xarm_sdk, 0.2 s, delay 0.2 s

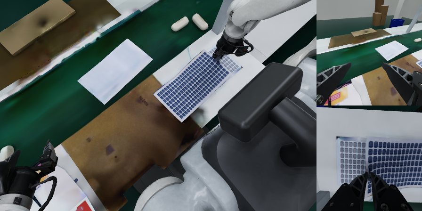R 263 -362 74, 0 1 -100, -2 100 1, 9. L 357 401 245, 76 -32 -57, -39 -92 0, 82. Camera 92 163 752, 25 -22 -94, -66 -75 1
right.set_servo_cartesian([263.2, -361.5, 74.3, 179.5, 0.0, -178.6])
right.set_gripper_position(92)
left.set_servo_cartesian([357.2, 400.7, 244.6, -179.8, -55.5, -23.0])
left.set_gripper_position(850)

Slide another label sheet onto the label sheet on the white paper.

right.set_servo_cartesian([262.7, -458.0, 42.5, 180.1, 0.1, -180.0])
right.set_gripper_position(0)
